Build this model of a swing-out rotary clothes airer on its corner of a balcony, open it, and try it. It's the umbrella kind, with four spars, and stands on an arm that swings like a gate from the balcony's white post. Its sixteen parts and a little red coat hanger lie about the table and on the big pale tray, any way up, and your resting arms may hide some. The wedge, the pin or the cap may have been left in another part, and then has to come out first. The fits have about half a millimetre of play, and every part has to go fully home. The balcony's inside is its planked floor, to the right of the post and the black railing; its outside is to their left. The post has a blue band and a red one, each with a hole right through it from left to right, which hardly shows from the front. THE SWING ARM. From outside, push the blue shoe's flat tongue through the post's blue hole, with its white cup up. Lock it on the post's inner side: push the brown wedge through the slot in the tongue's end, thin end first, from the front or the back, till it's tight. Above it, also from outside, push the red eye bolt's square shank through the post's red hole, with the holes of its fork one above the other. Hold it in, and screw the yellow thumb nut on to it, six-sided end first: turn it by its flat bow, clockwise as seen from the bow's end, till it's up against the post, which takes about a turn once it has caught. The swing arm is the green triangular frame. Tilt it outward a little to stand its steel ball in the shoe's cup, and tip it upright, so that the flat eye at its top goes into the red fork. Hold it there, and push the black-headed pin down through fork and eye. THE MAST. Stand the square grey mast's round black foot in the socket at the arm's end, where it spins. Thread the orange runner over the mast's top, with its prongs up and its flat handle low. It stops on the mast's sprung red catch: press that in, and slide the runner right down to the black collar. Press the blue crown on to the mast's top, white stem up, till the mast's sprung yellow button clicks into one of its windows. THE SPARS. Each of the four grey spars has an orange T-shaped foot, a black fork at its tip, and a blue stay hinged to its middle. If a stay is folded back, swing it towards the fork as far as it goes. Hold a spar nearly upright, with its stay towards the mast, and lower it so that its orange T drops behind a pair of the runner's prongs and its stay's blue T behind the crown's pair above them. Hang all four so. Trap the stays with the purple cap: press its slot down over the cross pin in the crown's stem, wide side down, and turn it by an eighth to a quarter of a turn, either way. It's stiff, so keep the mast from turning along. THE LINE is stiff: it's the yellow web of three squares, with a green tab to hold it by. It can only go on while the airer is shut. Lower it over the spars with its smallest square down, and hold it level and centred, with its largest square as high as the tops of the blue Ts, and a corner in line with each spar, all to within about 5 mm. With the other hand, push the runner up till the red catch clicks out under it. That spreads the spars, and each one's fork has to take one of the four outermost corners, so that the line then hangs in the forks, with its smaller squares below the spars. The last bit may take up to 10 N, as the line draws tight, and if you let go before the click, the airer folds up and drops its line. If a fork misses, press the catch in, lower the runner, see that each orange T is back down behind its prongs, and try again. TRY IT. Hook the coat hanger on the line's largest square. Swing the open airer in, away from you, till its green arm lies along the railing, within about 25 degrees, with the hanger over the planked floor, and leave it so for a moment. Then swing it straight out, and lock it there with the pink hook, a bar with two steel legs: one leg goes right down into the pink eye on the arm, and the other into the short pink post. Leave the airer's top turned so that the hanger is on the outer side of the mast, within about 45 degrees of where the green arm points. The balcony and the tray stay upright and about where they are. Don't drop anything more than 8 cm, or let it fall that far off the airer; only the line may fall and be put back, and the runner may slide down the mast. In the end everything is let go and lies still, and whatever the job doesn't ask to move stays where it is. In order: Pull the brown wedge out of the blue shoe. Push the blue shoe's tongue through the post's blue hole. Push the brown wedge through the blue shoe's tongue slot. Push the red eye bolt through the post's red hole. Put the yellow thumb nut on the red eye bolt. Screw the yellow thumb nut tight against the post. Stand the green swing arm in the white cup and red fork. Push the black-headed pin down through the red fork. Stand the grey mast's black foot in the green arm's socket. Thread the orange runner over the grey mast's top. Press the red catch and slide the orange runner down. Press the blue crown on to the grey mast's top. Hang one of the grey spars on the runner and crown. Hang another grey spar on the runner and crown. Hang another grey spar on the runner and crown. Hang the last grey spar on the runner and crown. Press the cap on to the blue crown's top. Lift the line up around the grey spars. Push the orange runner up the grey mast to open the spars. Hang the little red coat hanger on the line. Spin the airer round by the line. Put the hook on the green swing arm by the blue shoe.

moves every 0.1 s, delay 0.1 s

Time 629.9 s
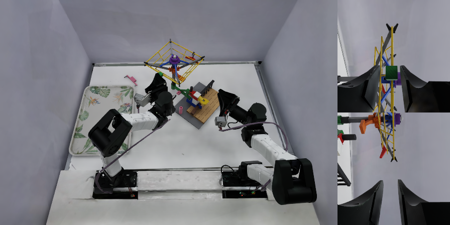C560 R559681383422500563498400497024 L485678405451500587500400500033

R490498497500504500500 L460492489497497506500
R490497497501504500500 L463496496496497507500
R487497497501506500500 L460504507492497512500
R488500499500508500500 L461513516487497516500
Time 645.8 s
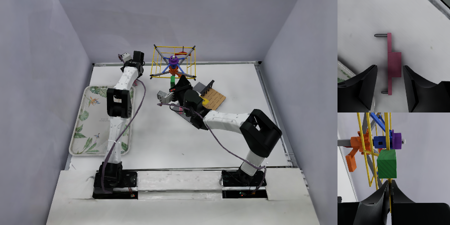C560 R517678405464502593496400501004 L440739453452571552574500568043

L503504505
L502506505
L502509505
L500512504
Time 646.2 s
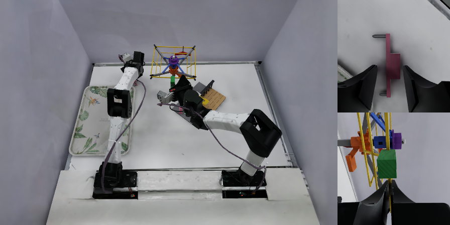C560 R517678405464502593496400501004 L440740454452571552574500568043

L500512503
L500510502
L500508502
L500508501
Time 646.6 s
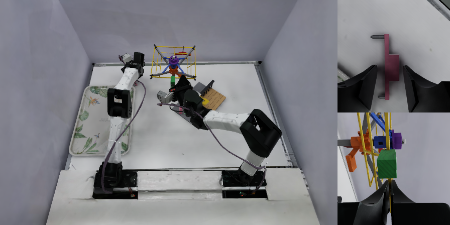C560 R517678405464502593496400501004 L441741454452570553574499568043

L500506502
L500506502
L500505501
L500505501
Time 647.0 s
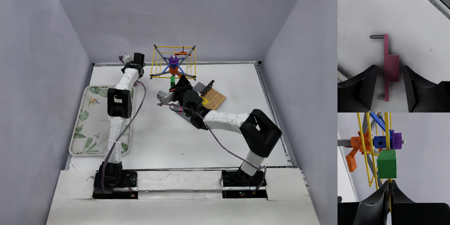C560 R517678405464502593496400501004 L441742454452570553574499568043

L500502501
hold
hold
hold
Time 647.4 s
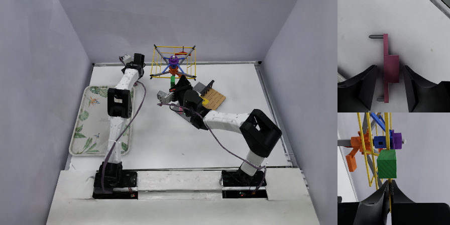C560 R517678405464502593496400501004 L441742455452570553574498568043

L501501500499500500460
L501501500499500500460
L501500500499500500468
L499500498498500500477
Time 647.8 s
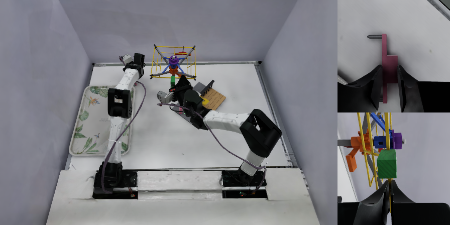C560 R517678405464502593496400501004 L441743455453570554574498568024

L499500497498500500477
L499501497498500500477
L500501497
L500500497
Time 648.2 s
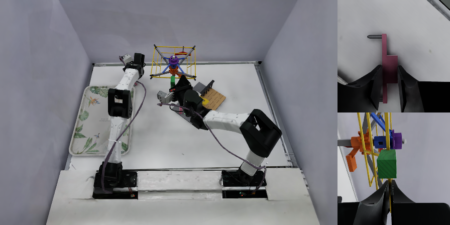C560 R517678405464502593496400501004 L441743455453570553574498567024

L500500498
hold
hold
hold
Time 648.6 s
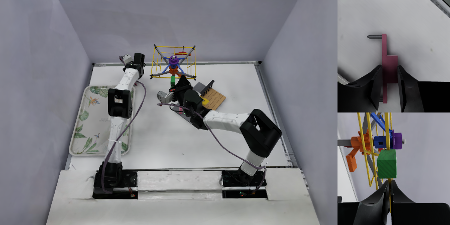C560 R517678405464502593496400501004 L441743455453571553574499567024

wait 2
L503486500503501496490
L507472501505503492490
L511459500508505486490
L516446500511507481490
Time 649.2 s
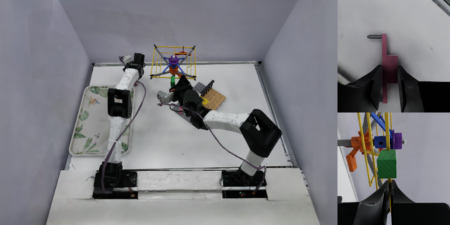C560 R517678405464502593496400501004 L442742454455572553575498567024

L518439503515507478490
L519433509520506476490
R501500500 L520435512523506475490
R501501501500499500497 L522440511523507474490
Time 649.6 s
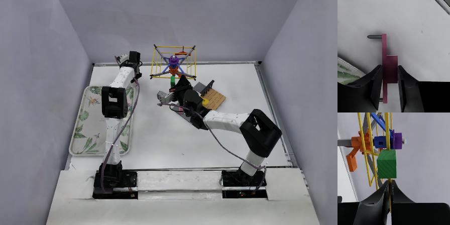C560 R517678405464502593496400501004 L446735450472578556576482562024

R503501501500497500497 L523446510523508474490
R504501501500495499497 L524448510523508474490
R506499502500492500497 L524450507524508474490
R508497500501490500497 L525449506524508474490
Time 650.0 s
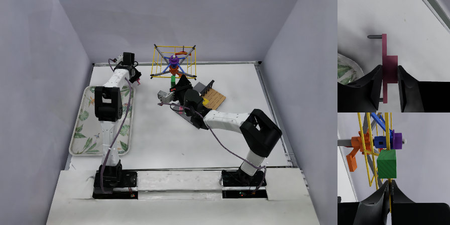C560 R518678406464503593496400501004 L451731447492576564573460556024

R509497499501486500497 L525449503524508475490
R509496499501484500497 L525447503525508475490
R509498501501481500497 L525448499525508476490
R509499501501480500497 L525450496524507477490
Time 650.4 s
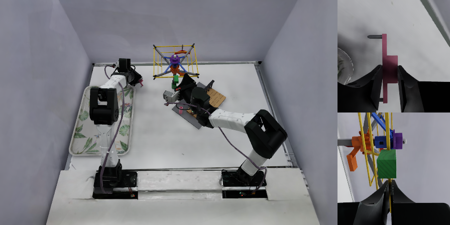C560 R521678408455503589495400501004 L457730443511570570564441549024

R508500501501479500497 L526450493524507478490
R506500500501478500497 L528451491524507479490
R504500499501477500497 L529450488524507480490
R503500499501476500497 L529450486523507481490
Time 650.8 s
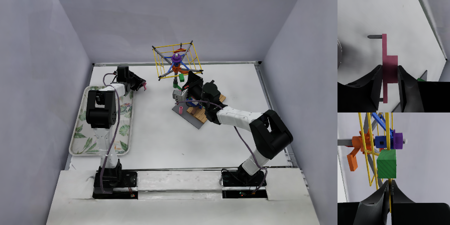C560 R526678412442503582495400500004 L464729437526561575553426542024

R502499498501476500497 L530449484523507481490
R500499498502476500497 L532448482523507482490
R498497499502476500497 L536448478523507482490
R497496502502476501497 L540448474522507483490
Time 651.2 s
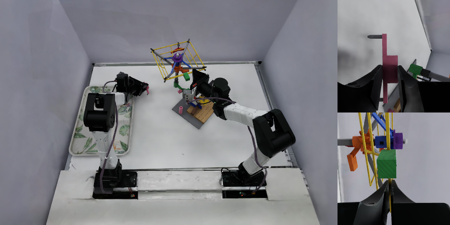C560 R531678414430503571495400499004 L469728429536551578541416535024

R497494504502476501497 L543449473522507483490
R497494505502476501497 L543450473521506484490
R495494501502480501497 L533451483520505487490
R494493500502481500497 L533453483519504487490
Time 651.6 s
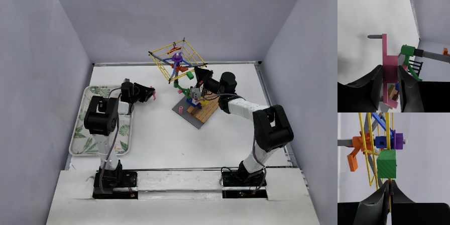C560 R533678418419503558495400498004 L480726419546541579532410528024

R494494500502481500497 L534453483519503487490
R495494500502483500497 L530456483518503488490
R496494501502484501497 L535456482517503487490
R497494501502484500497 L536454485518502486490
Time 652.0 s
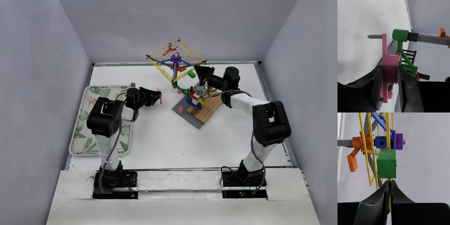C560 R533678420412503547495400498004 L490724413552533579525406523024

R497494501502486500497 L532456487517501487490
R497494502503486500497 L538460487517502486490
R497495501503486501497 L539466489516501486490
R496495500503488501497 L529472493514500488490
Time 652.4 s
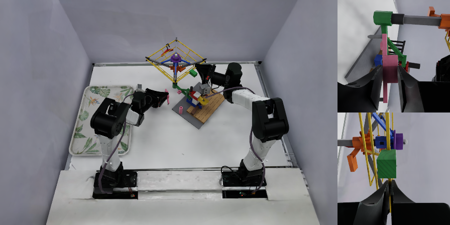C560 R534678423407503537496400498004 L501719408557522579516403515024

R497497499502490500497 L529475494513500488490
R497498498501492500497 L525471498513500488490
R497498498501494500497 L521469501513499488490
R497499498501494500497 L522469501513500489490
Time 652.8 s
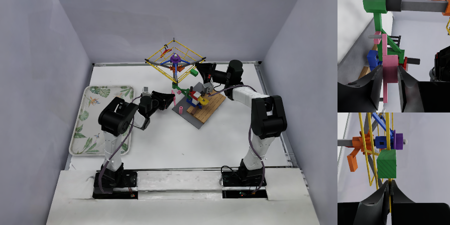C560 R534678423405503531496400497004 L510720406559516579510401512024

R498499498501495501497 L520468501513500489490
R498499499501495501497 L516469501513500490490
R498499499501495501497 L514473500512500491490
R498499499501495500497 L511476499511500492490
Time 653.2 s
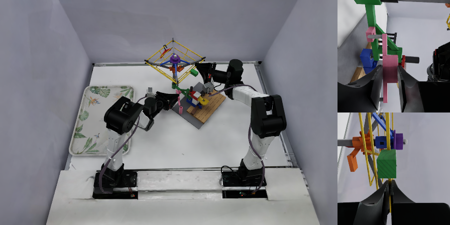C560 R534678424404503529496400497004 L515719406561511579505401510024

R498499498501496500497 L509476499510500492490
R497499498500496500497 L507477499510500493490
R497499498500496501497 L506479499510500494490
R497499498500497501497 L505479499510501494490
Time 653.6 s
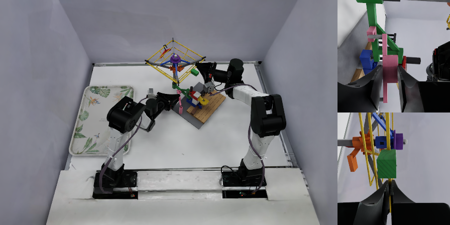C560 R535678424404503528496400497004 L516720407560509580503400508024

R498499497 L505481498509501495490
R497499497 L505482498509501495490
R497499497 L505481499509501495490
R497499497 L505480499509501495490
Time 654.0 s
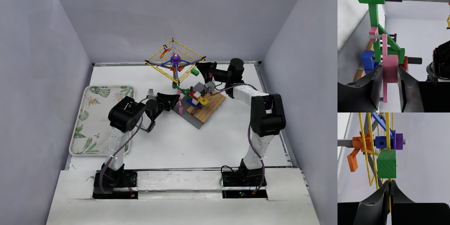C560 R535678424404503527496400496004 L516721407560508580503400507024

R498499497 L505479499508501495490
R498499497 L505477498508501495490
R498499497 L505477498508501495490
R498500498 L505477498508501495490
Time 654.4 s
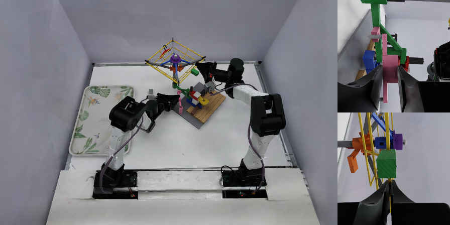C560 R535678424403502526497400497004 L516722407560507580502400507024

L505477498508501496490
L505478499508501496490
L504480499507501496490
L504482499507501497490
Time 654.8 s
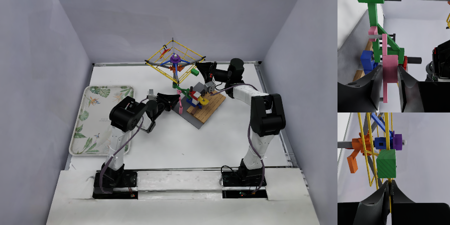C560 R535678424403502526497400497004 L517720407560505580501400506024

L503485499505501497490
L502490500503501498490
L497502500
R504499503 L496508500497499502490
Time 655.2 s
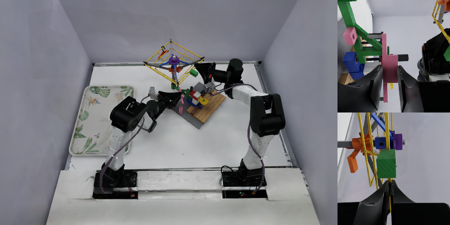C560 R533678423403502524497400497004 L519714406561496579497400497024

R505499504 L496509500497499502490
R505500504 L496509500497499502490
R504500504 L496509500496499502490
R504500503 L496509500497499502490
R504499503 L497508500497500502490
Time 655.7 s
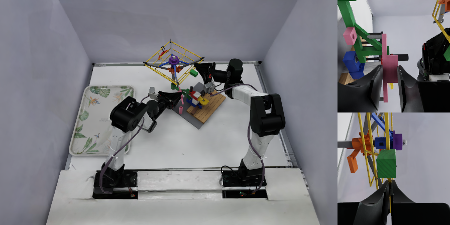C560 R533678423403502523497400497004 L519714406561497579497400498024

R504500503 L498504500
R503500502 L499502500
R502500502
R501499502
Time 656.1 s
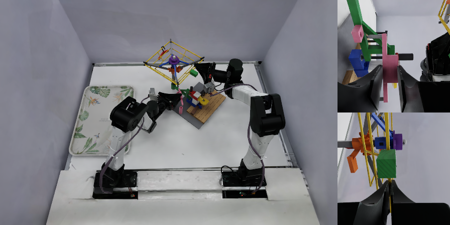C560 R533678423403502524497400497004 L519716406561500579499400501024

R501500501 L499497501
L500497501
L500497500
L501497500
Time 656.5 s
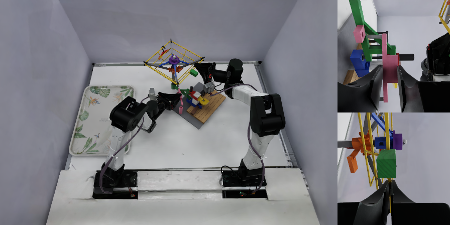C560 R533678423403502525497400497004 L518717406561500579499400501024

L501497500
L501497500
L501497500
L500497500
R500500500 L500497500
R500500500498500500497 L501498500
R499500499
R498500499
R498500499
R498500499498499500518
R499500499498500500518
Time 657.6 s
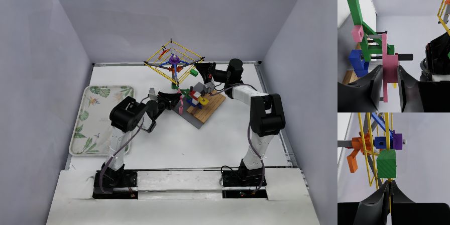C560 R533678423403502525497400497004 L518716406561499579499400500024

R499499499499499500516
R498496498
R498494498
R498494498
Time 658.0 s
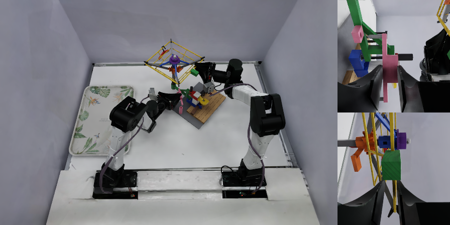C560 R534680424403504526496400500020 L518716406561499579499400500024

R499494498
R507493497
R515493495
R521490490503500501500
R527487485504501501500
R528485479505502501500
R525484478505502501500
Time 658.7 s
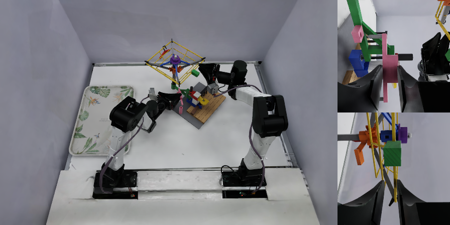C560 R540680422404503528497400500021 L518716406561499579499400500024

R521488480504502501500
R513491486503500501500
R510495488502500501500
R509496490
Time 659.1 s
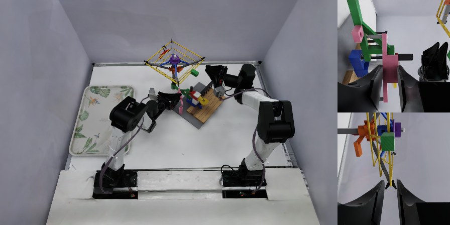C560 R547678418405502531497400498021 L518716406561499579499400500024

R510497489501501501500
R510494490
R509494490
R508494491501500501500
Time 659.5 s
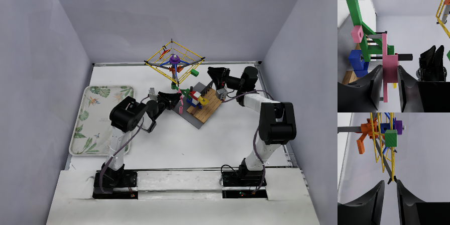C560 R550679416405502532497400498021 L518716406561499579498400500024

R508496491
R507496492501500501500
R504495493
R502495494
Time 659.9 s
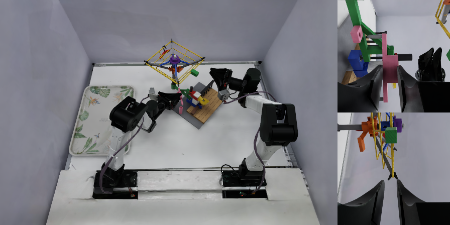C560 R552679414406502534498400498021 L518716406561499579498400500024

R500495495
R500495496
R500495496
R500495496
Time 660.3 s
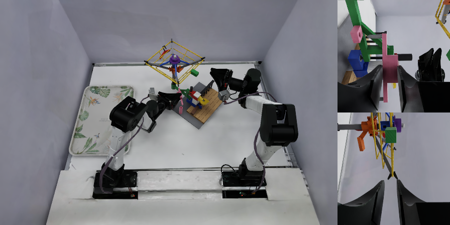C560 R553679414406501534498400497021 L518716406561499579498400500024

R500496496
R501497498
hold
hold
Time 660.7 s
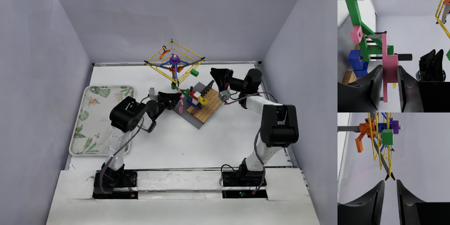C560 R553678413406501533498400496021 L518716406561499579498400500024

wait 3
L498501501500501501490
L497501503500503503490
L498503502500503503490
L499506501500503503490
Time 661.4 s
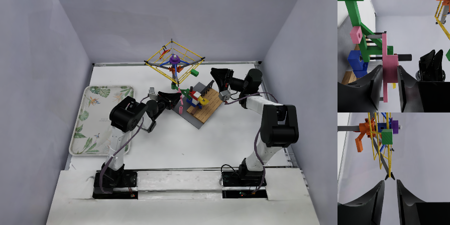C560 R553678413406500533498400496021 L518715407561498579498400499024

L501508498499503503490
L503509497499503503490
L503509497499502503490
L502509498499502503490
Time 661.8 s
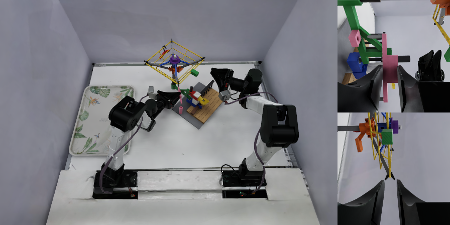C560 R553678413406500533498400496021 L517715407562498579498400499024

L502509498499502503490
L502509498499502503490
L502509498498502502490
L501508498
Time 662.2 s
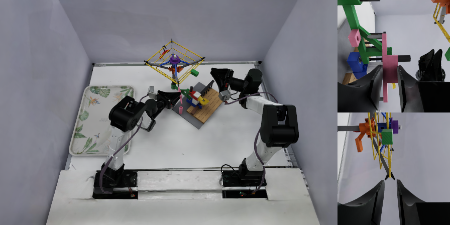C560 R553678413406500533498400496021 L518715407563498578499400498024

L500506499
L500504499
L499503500
hold
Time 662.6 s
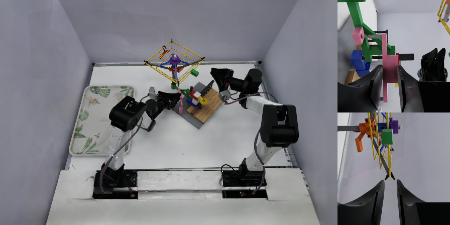C560 R553678413406500533498400496021 L518717406564500577500400499024

hold
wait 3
L499502500
L498503500
L499504500
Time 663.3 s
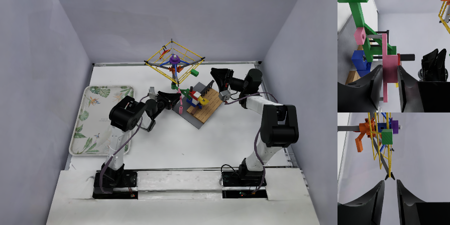C560 R553678413406500533498400496021 L518717407563500577500400500024

L499504500
L500502499
L500501499
L500501500
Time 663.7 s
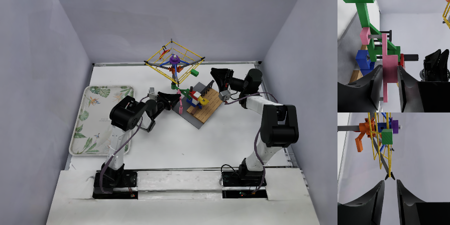C560 R553678413406500533498400496021 L518719407564502577501400501024

L500502500
L499501501
L499501501
L499496501503499498490
